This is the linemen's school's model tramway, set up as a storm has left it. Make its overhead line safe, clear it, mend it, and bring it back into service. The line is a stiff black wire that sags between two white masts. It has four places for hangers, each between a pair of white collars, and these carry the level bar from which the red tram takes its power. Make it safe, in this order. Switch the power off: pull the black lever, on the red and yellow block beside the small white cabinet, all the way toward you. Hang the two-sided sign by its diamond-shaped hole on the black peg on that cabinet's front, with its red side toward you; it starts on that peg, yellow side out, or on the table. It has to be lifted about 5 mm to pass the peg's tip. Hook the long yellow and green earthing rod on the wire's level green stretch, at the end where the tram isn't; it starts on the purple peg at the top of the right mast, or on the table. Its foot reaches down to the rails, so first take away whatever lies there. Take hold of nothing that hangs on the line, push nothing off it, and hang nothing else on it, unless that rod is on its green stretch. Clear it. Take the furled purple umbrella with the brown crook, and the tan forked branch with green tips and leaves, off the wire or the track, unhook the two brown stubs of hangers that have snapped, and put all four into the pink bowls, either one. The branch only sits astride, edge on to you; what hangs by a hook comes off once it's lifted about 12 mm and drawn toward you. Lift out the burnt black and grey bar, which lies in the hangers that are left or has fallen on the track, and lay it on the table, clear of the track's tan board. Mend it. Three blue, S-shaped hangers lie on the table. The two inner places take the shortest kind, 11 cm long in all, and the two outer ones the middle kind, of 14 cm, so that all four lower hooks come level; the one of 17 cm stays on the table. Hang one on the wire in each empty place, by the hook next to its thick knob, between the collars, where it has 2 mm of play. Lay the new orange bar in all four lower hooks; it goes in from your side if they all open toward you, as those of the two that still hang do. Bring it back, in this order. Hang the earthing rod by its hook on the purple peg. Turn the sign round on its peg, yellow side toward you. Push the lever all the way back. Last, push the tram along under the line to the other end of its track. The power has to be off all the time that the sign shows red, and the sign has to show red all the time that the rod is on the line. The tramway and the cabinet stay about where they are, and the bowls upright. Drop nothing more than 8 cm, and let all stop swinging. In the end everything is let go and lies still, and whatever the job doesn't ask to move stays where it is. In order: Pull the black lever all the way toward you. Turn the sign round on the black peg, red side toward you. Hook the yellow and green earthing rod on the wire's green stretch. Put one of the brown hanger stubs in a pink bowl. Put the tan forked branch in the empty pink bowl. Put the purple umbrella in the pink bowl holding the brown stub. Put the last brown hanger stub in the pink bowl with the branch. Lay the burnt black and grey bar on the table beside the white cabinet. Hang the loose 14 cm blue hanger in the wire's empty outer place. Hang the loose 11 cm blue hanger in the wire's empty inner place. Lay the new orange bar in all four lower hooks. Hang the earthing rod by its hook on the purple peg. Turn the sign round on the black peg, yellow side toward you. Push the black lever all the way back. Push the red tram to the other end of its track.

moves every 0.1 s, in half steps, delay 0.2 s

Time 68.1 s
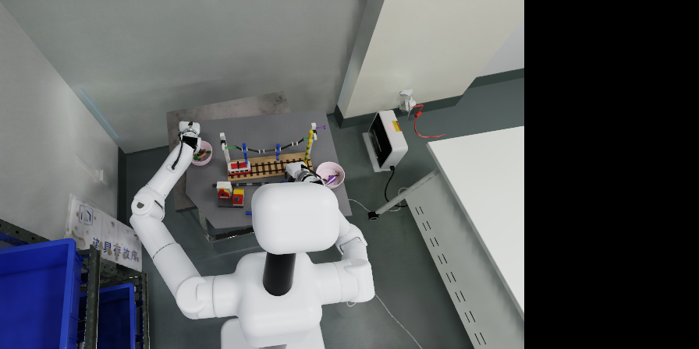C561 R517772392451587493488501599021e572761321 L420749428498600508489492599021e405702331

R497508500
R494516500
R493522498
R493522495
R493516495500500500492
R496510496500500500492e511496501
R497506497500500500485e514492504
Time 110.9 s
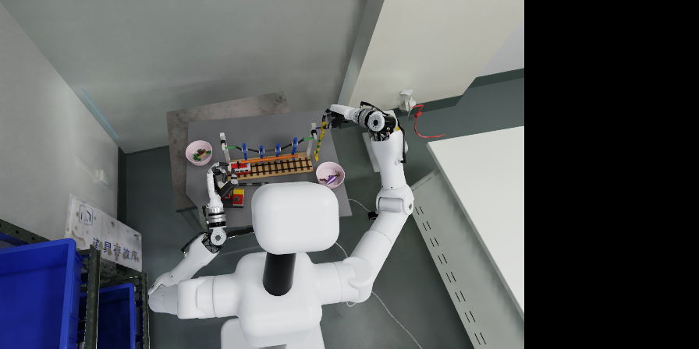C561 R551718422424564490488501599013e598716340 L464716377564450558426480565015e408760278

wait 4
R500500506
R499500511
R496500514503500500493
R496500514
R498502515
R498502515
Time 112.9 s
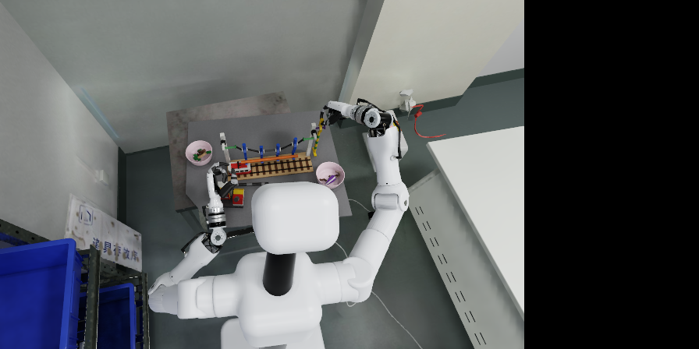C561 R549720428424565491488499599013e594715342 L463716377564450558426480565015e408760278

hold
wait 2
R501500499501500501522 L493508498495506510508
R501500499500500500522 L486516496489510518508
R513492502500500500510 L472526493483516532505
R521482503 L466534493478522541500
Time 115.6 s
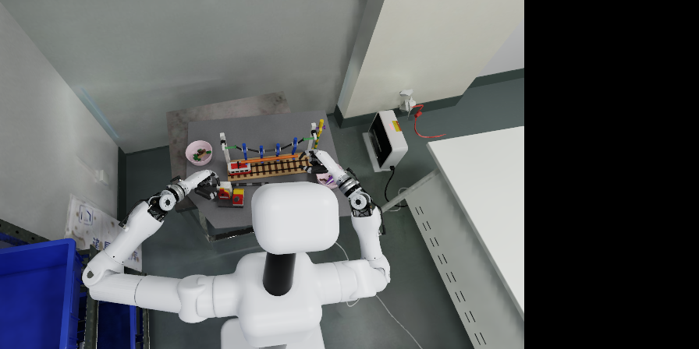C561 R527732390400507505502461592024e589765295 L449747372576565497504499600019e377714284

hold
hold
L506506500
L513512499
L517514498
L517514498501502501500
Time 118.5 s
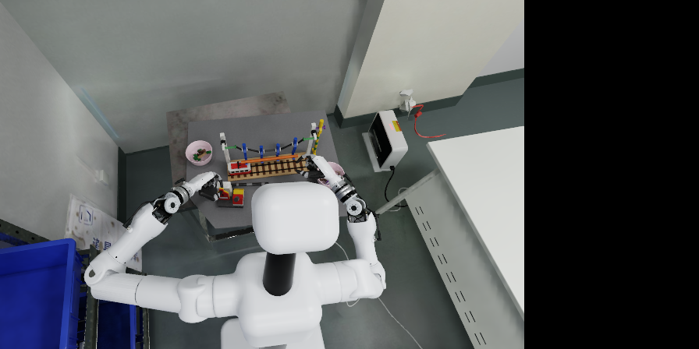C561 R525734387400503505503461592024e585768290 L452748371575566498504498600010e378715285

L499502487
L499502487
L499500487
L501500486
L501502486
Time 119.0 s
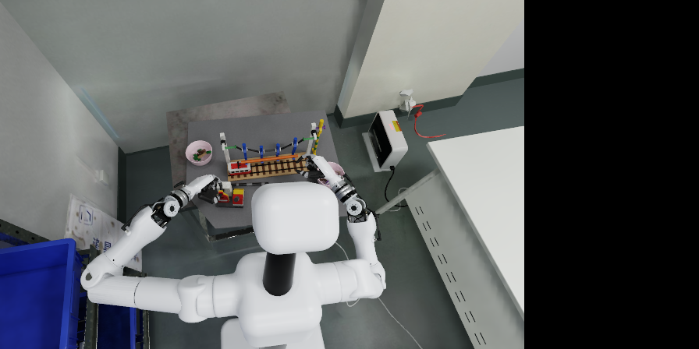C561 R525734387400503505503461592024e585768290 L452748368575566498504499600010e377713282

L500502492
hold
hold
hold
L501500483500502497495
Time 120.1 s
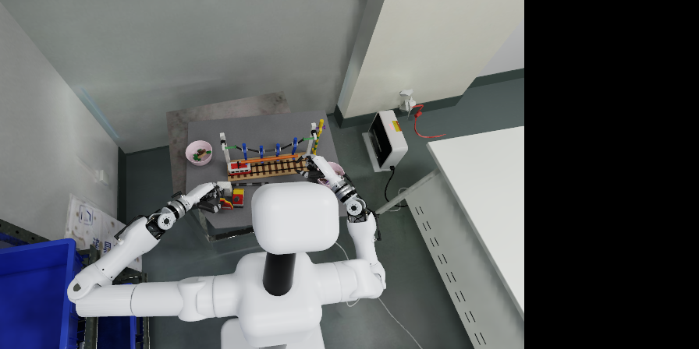C561 R525734387400503505503461592024e585768290 L456744357583555496509493599010e375706273

L548472484510510469495
R488506489503502506500 L548468505513510467495
R475514482505502512500 L547464522516510464495
R452526465507500520500 L549460545520510463495
R440534457511500528500 L548458559525512462495
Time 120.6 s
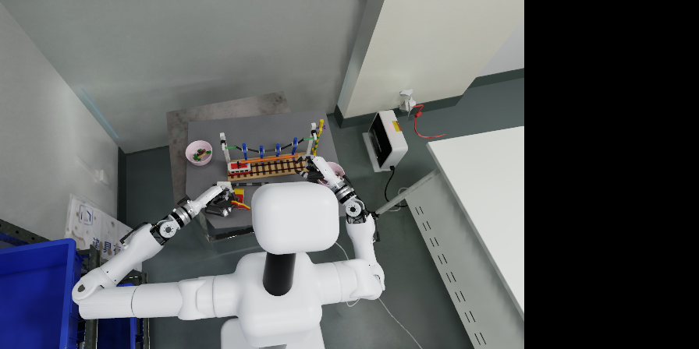C561 R523735386400501505505459591024e583769288 L468736353595529491516478596010e377713273

R430536458511500530500 L551466572523512463495
R427532464510502532500 L554476575523512466495
R440514478506502524500 L549486558518510475495e573582569
R454504490502502514500 L539496540512506484495e561556550
R476496497503502506500e494500503 L519498521508502490495
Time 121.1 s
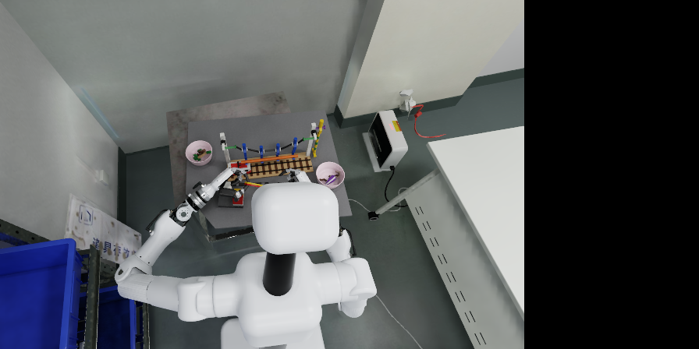C561 R507741377402478504514451586024e567774275 L480728368599501484515454588010e389739288

R493498501e510500505 L507500507
R503502503
hold
hold
R490496501
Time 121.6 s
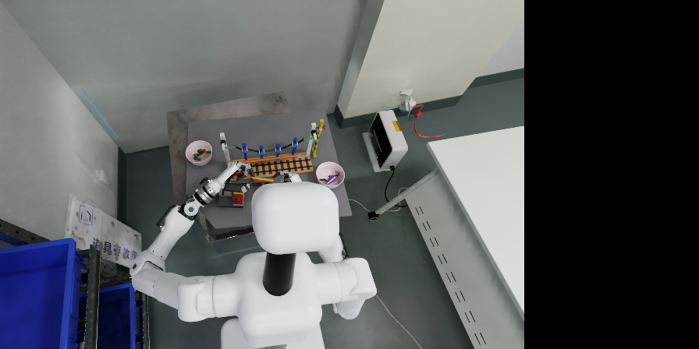C561 R502741376404474504517451585024e563774274 L483728372598496482514449585010e396745293

R477494499
R472490498499500501500
R473488500e508500512
R483490499500500500492e522498513
R501496501502500496492
R500498500501500499479
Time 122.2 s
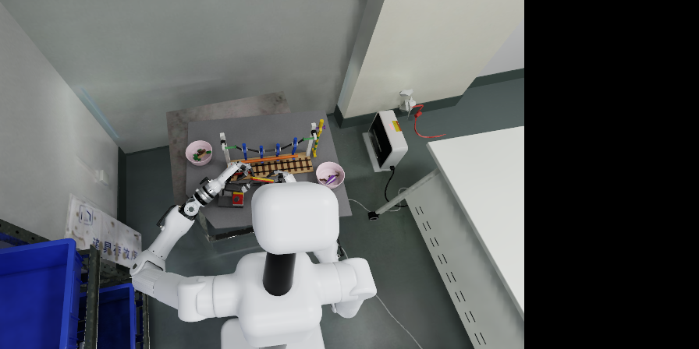C561 R496740376404473505517452586024e562775275 L483728372598496482514449585010e396745294

R499498499500500500481
R499498499500500500495
R499500499500500500495e511498503
R499500499500500500495e511498503
hold
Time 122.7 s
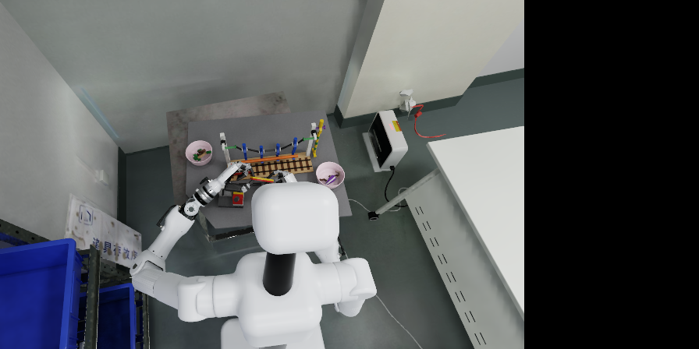C561 R497740376403474505517452586011e564774276 L483728372598496482514449585010e396745294

hold
hold
L500500500500500500520
L500498500500500500520
L480500505500500500509
L460500509
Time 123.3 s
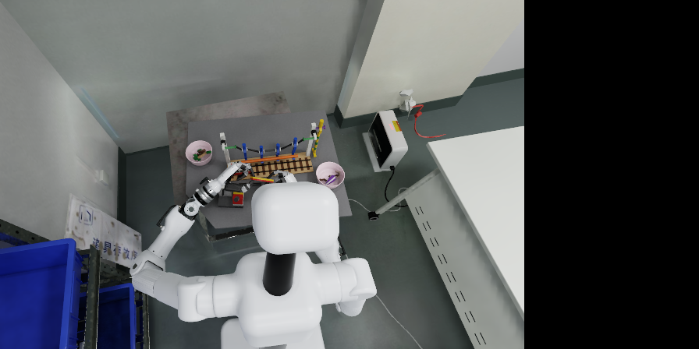C561 R496740376403475505517452586011e565774276 L483728372598496482514449585014e395745293

R508492506509506495495e515498508 L446500511479498495500
R515486511518512490495e515498511 L446498508461498489500
R521480514531520480495 L465502500450498486500
R526474514541526477495 L484500491446498484500
R528472507545526475495 L497500484444500483500
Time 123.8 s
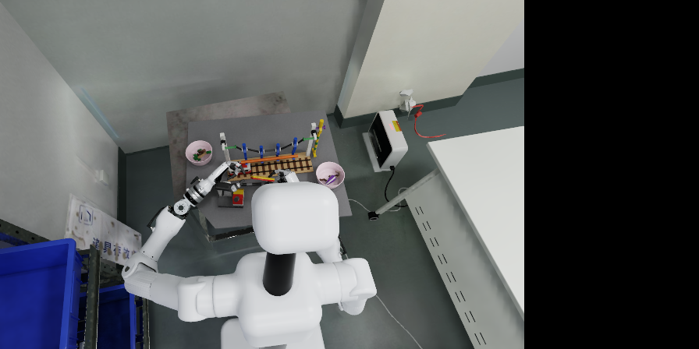C561 R498738377402480509519443580011e567774277 L473727374598486484511467594018e391741290

R525476501544526474495 L501498483444498483500e483484472
R524478494544524474495 L504492483444498486500
R523478487545522473495 L505488482444498486500
R519480483545520473495 L507484483444498486500
R517478482547520474495 L508484482444498486500
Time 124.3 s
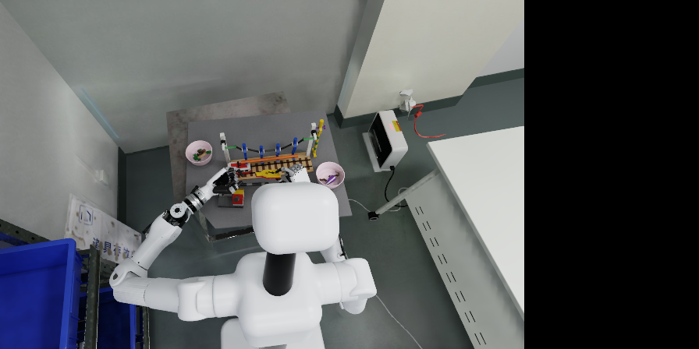C561 R505730378404496528516411543011e568774278 L473727371594466499508518598018e386735284

R512480484547520474495 L509484484446498484500
R509482484545520475495 L512486486446498484500
R504484483547522477495 L516498488446498484500
R499486484549522477495 L519506491447498483500e505506512
R492488483549520480495 L526516496449498482500e513518518
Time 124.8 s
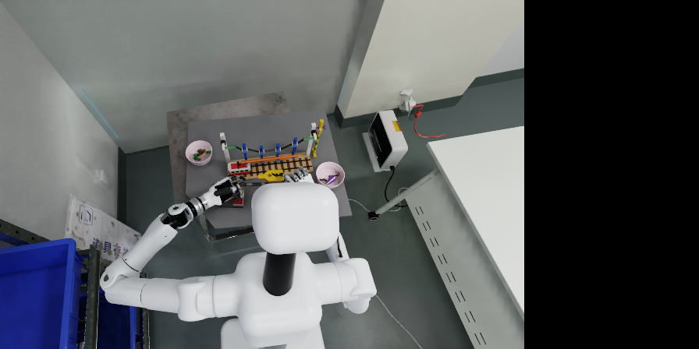C561 R508724372411502546497400499011e571773279 L475724368587457523512565575018e383730284

R488492481548518481495 L533516500452498479500
R491496487538514485495 L537508505465500485500
R495496491526510490495 L535496512481500493500
R497498497513506496495 L519492510492500497500
L507494502
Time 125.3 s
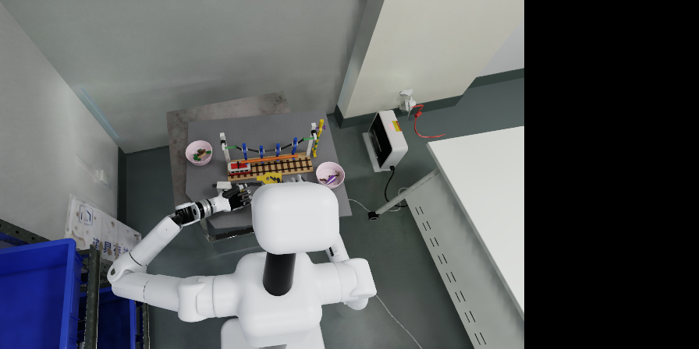C561 R507721368420495559477411461010e571773281 L482728368581458542522587543018e385733289

hold
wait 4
L510494505
L519488512
L523484514
L522486513500502500500
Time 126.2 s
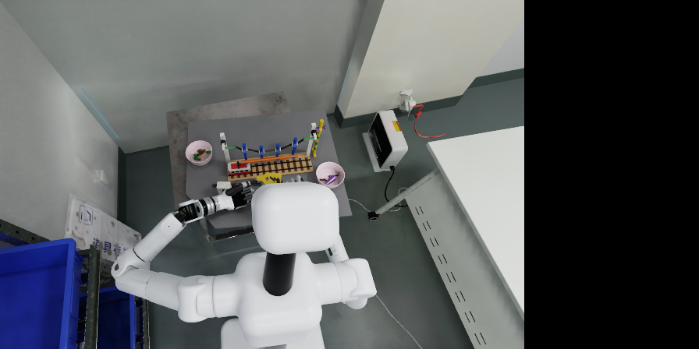C561 R506721367421494561475412459010e570773282 L485727369580459543523588541018e387733293

L512490508500502500496
L505494503
L500500500500500500481
L500502500500500500482
L500500500500500500494
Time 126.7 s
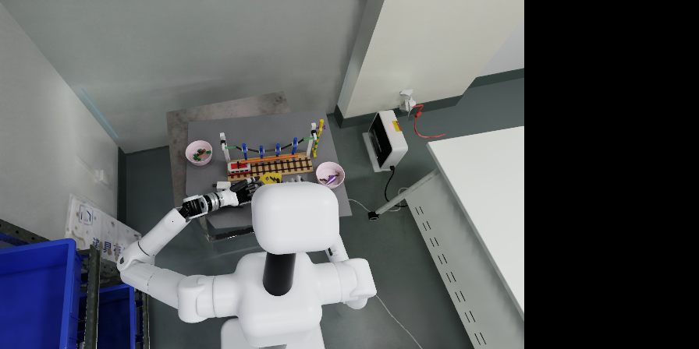C561 R506721367421494561475412459010e570773282 L489724371580459543523588541014e389734297

L500500500500500500495
L500500500500500500495
hold
R501500499500500500522
R501500499500500500522
R513502491500500500510
R524502481
R532506476494498500518 L490504495507506507495
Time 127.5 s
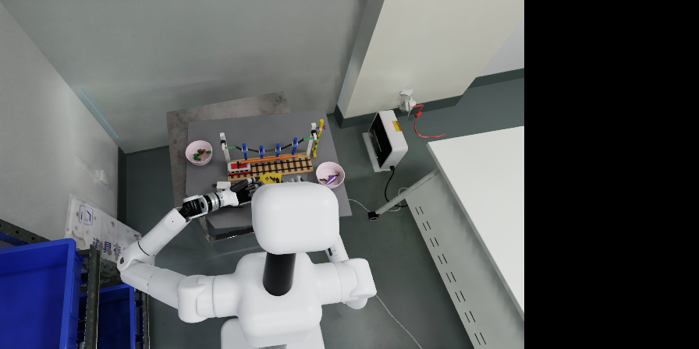C561 R507721367421493561476412458020e571773281 L489724371580459543523588541010e389734297

R538508477489496502518e543486467 L478508490513510518495
R530512492474490507509 L458510489524514532495
R522512510464486511500 L447512483530520543495
R516514521458482513500 L442516490533520546495
R514516528455480516500 L445518493534520544495
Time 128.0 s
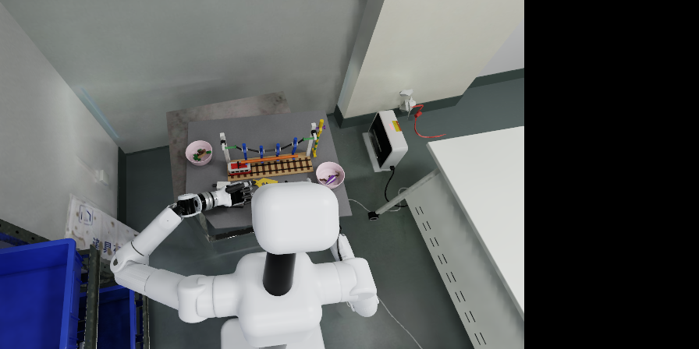C561 R515722364418497557483406469036e578771276 L484727368591469529513586550010e386729296

R506526527452480516500 L448522493536522543495e478450487
R499534525451480517500 L452526495536522543495e478446487
R483544520451480517500 L452532489534522544495
R472550517450480516500 L457532485533524543495
R458550513448480514500 L460534474533524543495
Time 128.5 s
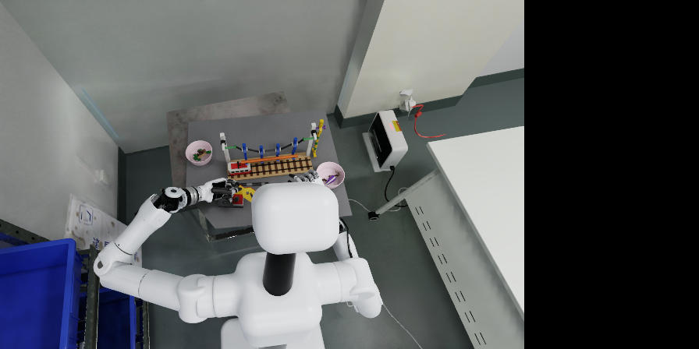C561 R517728372409503541501401511036e580770275 L471733365600503504495566575010e380717292

R444548510448480511500 L462534470535524541495e479444465
R431540511448480511500 L461534468535522541495e482442462
R422534511450480513500 L458532471534522544495
R415530507452480516500 L463526482535520541495
R412532504452480516500 L465524494532518539495
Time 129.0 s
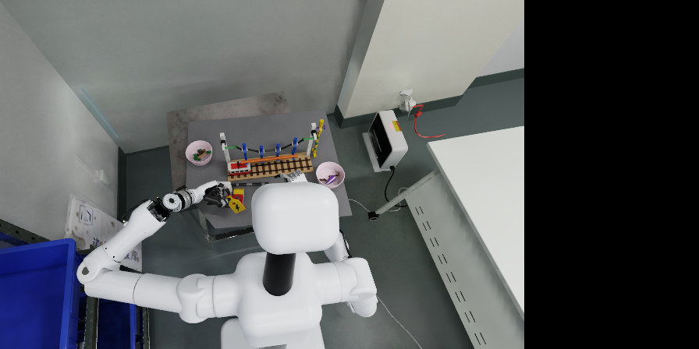C561 R502743375402508520506419559036e575772276 L460743359590543491493535593010e376707285

R428530503464484514500 L471520510531518537495
R446520503475488511500 L477516526531516534495
R473512503487494506500 L488510532523512525495
R491500502 L497506530516508518495
L500502518511504509495
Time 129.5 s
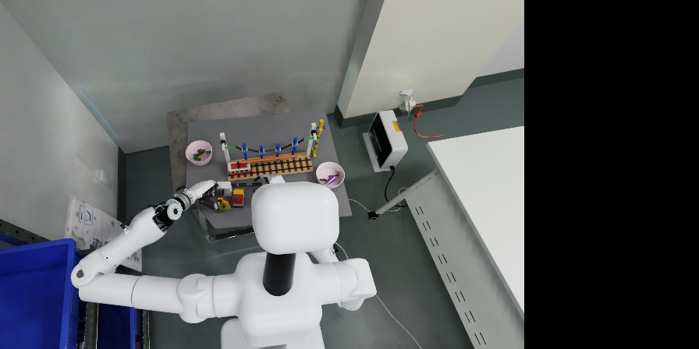C561 R484751376400501504503444583036e565774280 L452748362568573495501505600010e376703283

L501500504
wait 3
L500498503
L501498504
L501498510
L499500514
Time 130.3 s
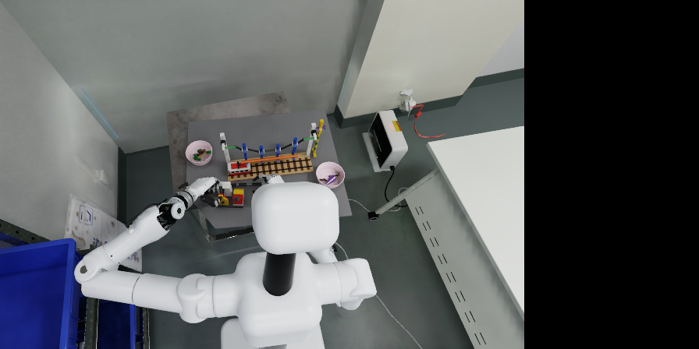C561 R484751376400500504503444583036e564774281 L452749365564577498504499600010e376705285

L501500516
L501500510
L501498510
L499500514
L501500516
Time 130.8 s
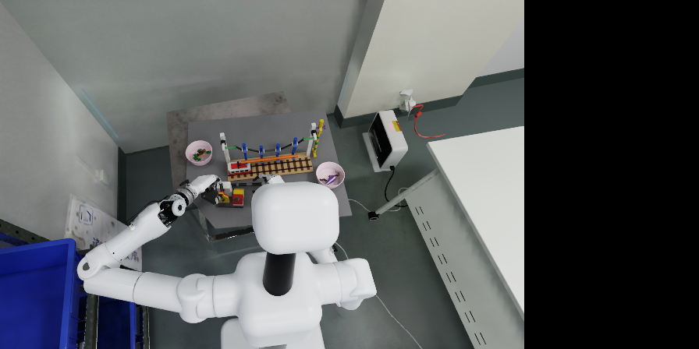C561 R484751376400500504503444583036e564774281 L452749367564577498504499600010e377706288

L502500514
L501498516
L499498514
L500504508
L500510503
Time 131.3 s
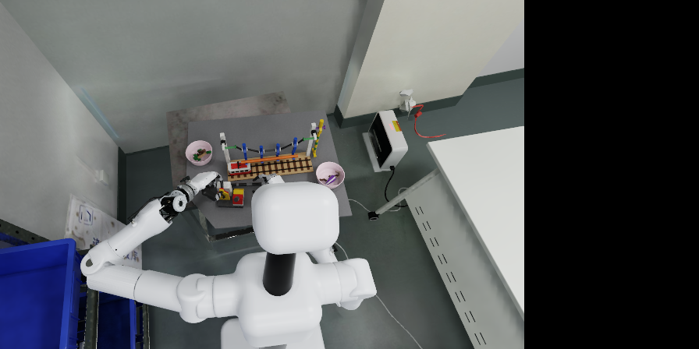C561 R484751376400500504503444583036e564774281 L452749371564577498504499600010e378707290

L500508500
L500504500
hold
hold
R495502486499502499500 L499502501499500499520
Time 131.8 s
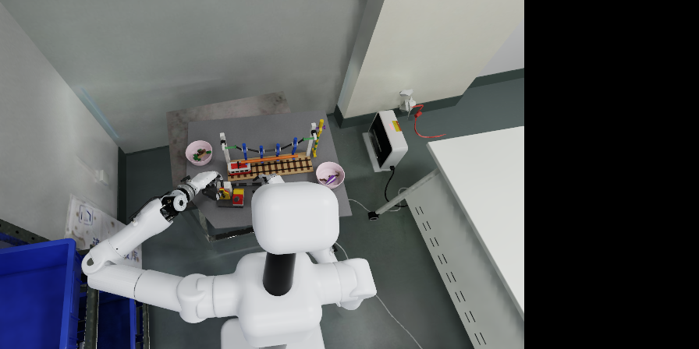C561 R484751376400500504503444583036e564774280 L452749372564577498504499600010e378707291

R490504471 L499502501499500499520
R481512458497502500500 L489486499499500501509
R477520456 L479472500
R468522461e500498476 L450446502
R465524470501498501500e499500490 L428432498
R468520488 L407424492
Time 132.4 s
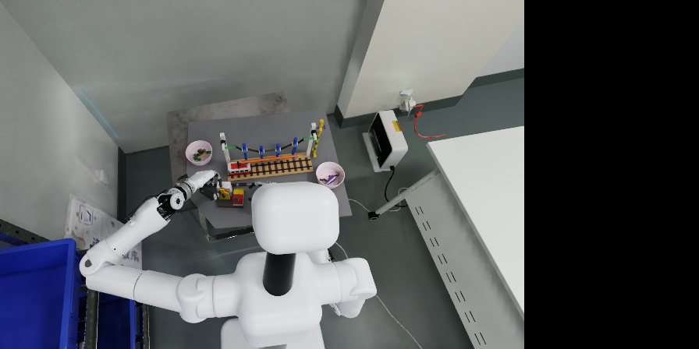C561 R479753368400500505504445583036e562774274 L449746371564577496505501600018e377705289

R466512495 L400424485
R482500500 L416440487
R494498503e511500515 L435456491
Re515500514 L468478494
R504502502 L487490501
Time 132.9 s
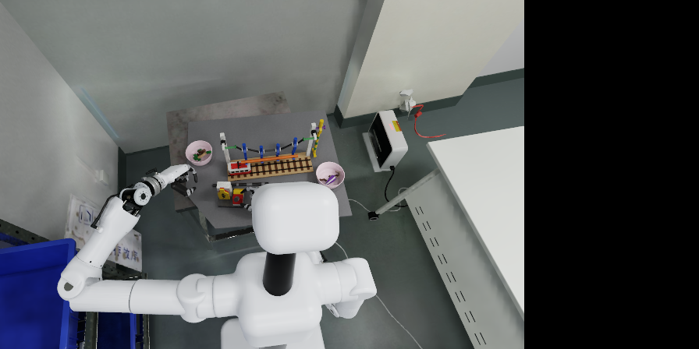C561 R472756365400500504503444583036e560775274 L429730368564577497505500600018e375694276

R504502502
hold
hold
hold
hold
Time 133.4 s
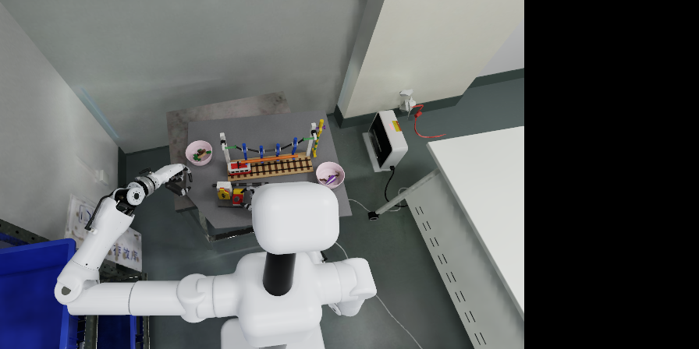C561 R472756365400500504503444583036e561775276 L427729367563577497504500600018e375693274

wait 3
R483498502
R464498502
R475486523489500502500
R492474539479500503500e486502542
R500468548476502503500e491500553
R502472550474500501500
R503480554472500501500
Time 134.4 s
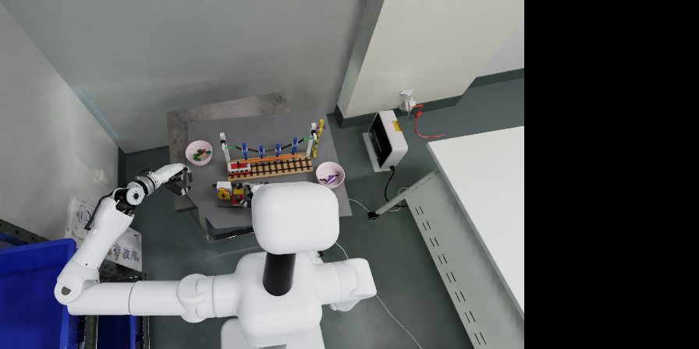C561 R468755370400500504503455589036e557775280 L427728367564577497504500600018e375693274

R500486554470500503500
R500492548473502503500e494492562
R499498544476502503500e502490562
R504504540483500499500
R504504534487500501500
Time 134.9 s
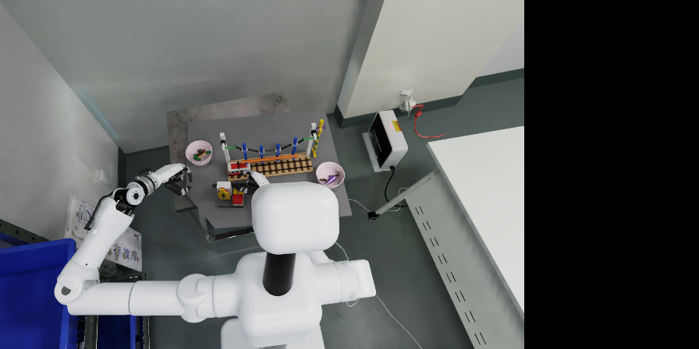C561 R468753381400499504504482598037e554774293 L427728367564577497504500600019e375693274

R500502518494500500500
R501500507e505498512
R501500504
R503500503
R503500503
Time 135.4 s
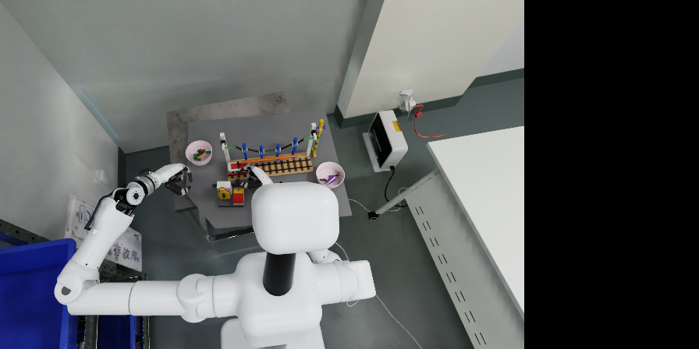C561 R468754386400500503503490599037e554773300 L427728367564577497504500600019e375693274

R503502503
hold
R504496496
R508492490
R522494491
R536500492
R543502494508494488540e564490515
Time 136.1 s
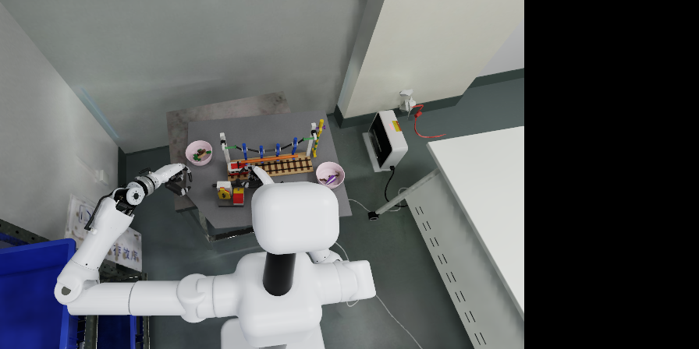C561 R470753386400500504504489599037e556773300 L427728367564577497504500600019e375693274

R542502489515486475540e582480534
R533500497523482463532
R516498497528478456518
R500490500529476455509
R495488507531478456500
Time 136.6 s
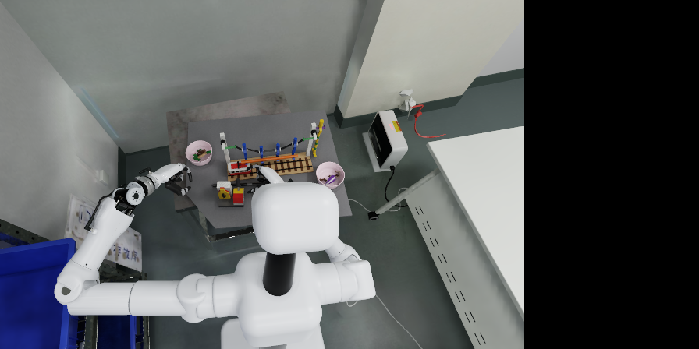C561 R478754383402519495491480597086e569769307 L427728367564577497504500600019e375693274

R492486510529478458500
R491488511528478456500
R491486511528480459500
R490484509525480462500
R488488505525480462500
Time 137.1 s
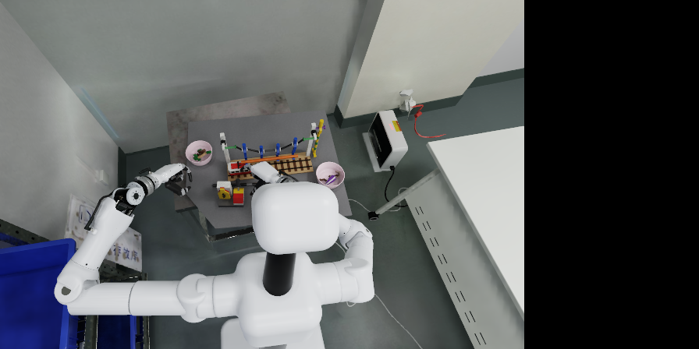C561 R475754383420558485460468586090e576756326 L427728367564577497504500600019e375693274

R490486504528478459500
R489486499526478455500
R487484501526478455500
R482482500525476459500
R480486502522476459500
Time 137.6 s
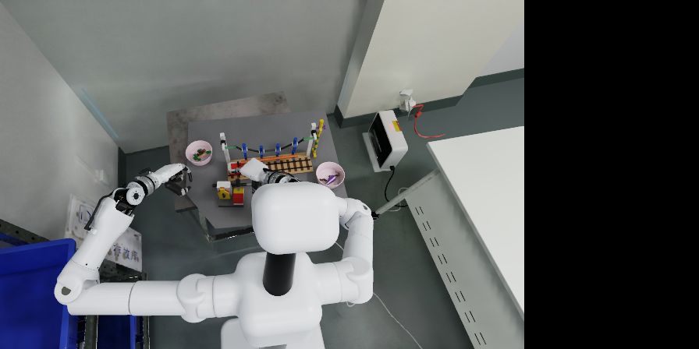C561 R473754383452587487432473569090e573741341 L427728367564577497504500600019e375693274

R480490507522476459500
R477488510521474460500
R476494519519472459500
R476498527518470457500e435446523
R477506537516470458500
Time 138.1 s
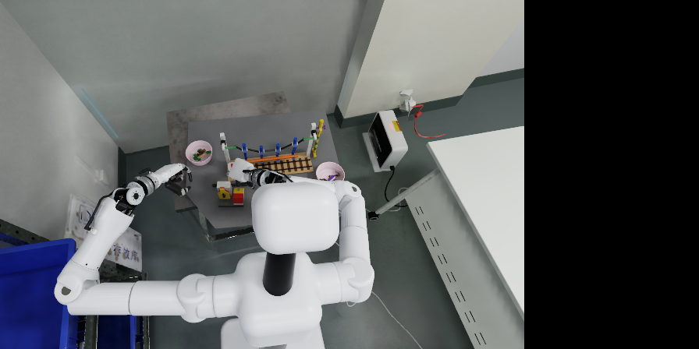C561 R470755384491600498412493548090e563725351 L427728367564577497504500600019e375693274

R475516538515468460500
R478518536510476472500
R481516533506488486500
R491512516503494495500
R496504501
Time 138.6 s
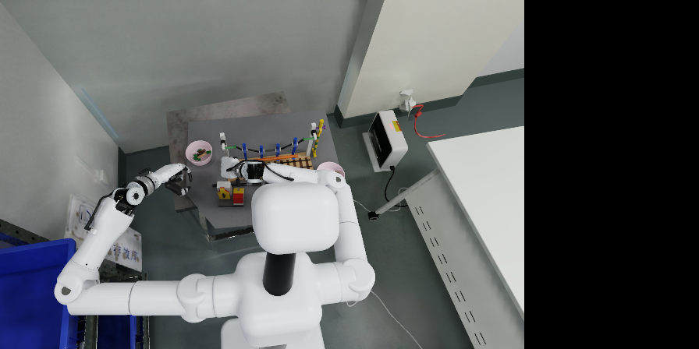C561 R465759394522597512405518527090e550715354 L427728367564577497504500600019e375693274

hold
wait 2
R499510511
R500522524
R515518519497500500500
R527510506
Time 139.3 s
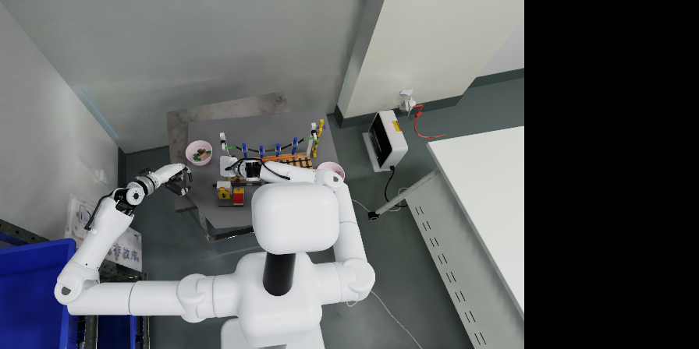C561 R464761397523596513405519525090e548715354 L427728367564577497504500600019e375693274

R525504501504506502500
R519504497511512503500
R512506492513514502500
R510510491511514501500
R508510490510516502500
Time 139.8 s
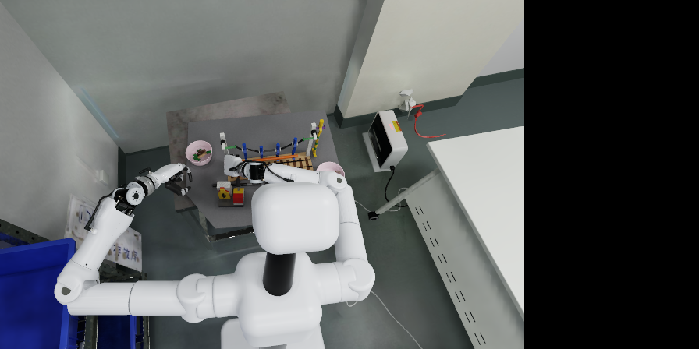C561 R468762399522596517406516530090e551717354 L427728367564577497504500600019e375693274

R506508489510516502500
R505508488508516503500
R502508487508516503500
R502510487507516502500
R502510487505516503500
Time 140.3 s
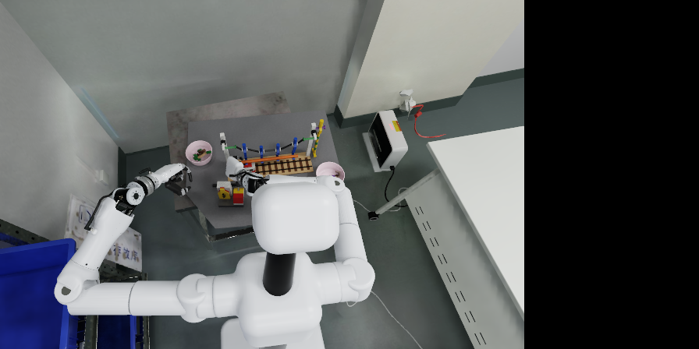C561 R470763397523594524412510546090e551721353 L427728367564577497504500600019e375693274

R501510489505516506500
R501510489505516506500
R502510487502518509500
R504510486501520510500
R504510486499522511500
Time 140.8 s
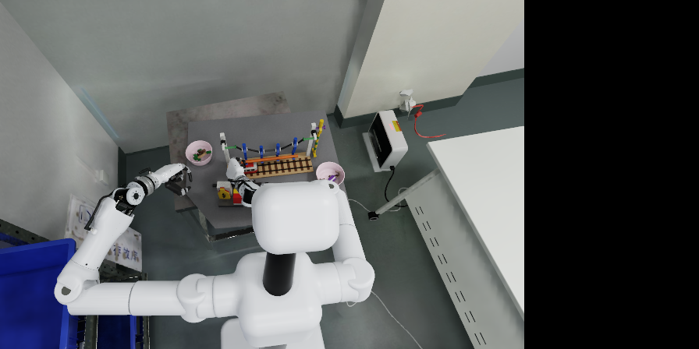C561 R471764396523594527420503560090e548725352 L427728367564577497504500600019e375693274

R502512487498522515500
R505512488493522519500
R509512489489522521500
R517510492489518521500e520506498
R524510494489514521500e535506500
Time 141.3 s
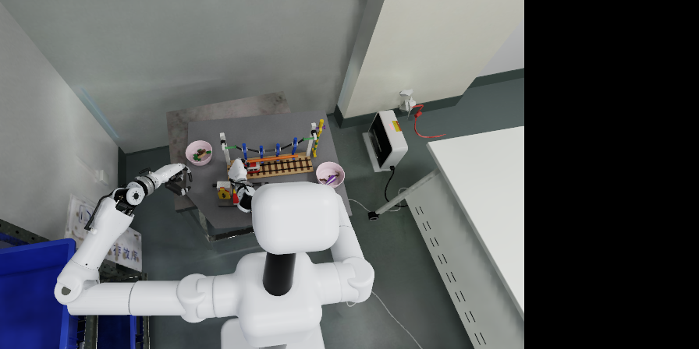C561 R473765394514597522434493575090e546729350 L427728367564577497504500600019e375693274

R539506505500502508500
R548506511513492496500
R550508514519490485500
R546508512522490480500
R540504512522490480500
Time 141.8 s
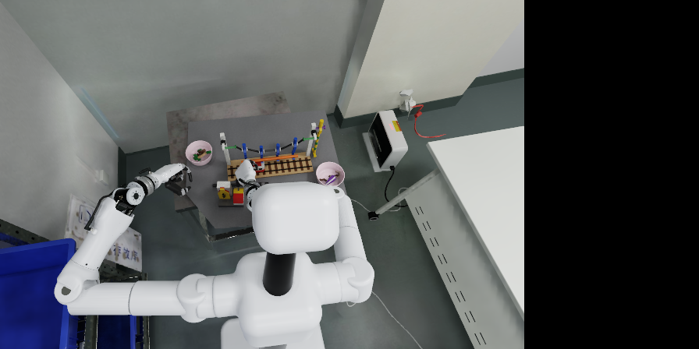C561 R479766393507597523436487576090e554731349 L427728367564577497504500600019e375693274

R538502512521492481500
R545502511522498483500
R553502511521504484500
R567502512509508489500
R581502513500512492500
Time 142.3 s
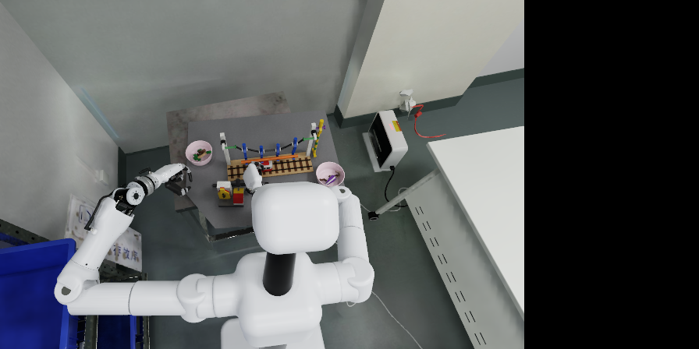C561 R489767395521588543428484568090e562730349 L427728367564577497504500600019e375693274

R593504513500512497500
R593504516501510501500
R594506518500506506500e595508465
R597508518497502508500e603506456
R603516515491500505500
